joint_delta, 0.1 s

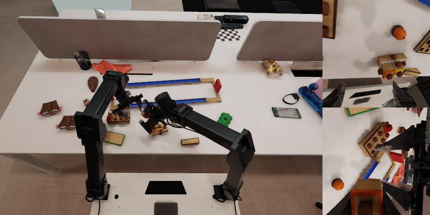R joints 47 107 89 -25 -11 -98, 335 101 171, 33 66 -68, 36 57 74, 31. L joints -9 120 113 -88 24 -35, 360 164 128, -18 -38 -91, 46 -85 26, 64. Camera -93 41 915, 53 -2 -85, 0 -100 2

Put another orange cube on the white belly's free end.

R483523578364490556469 L477522530516409547501
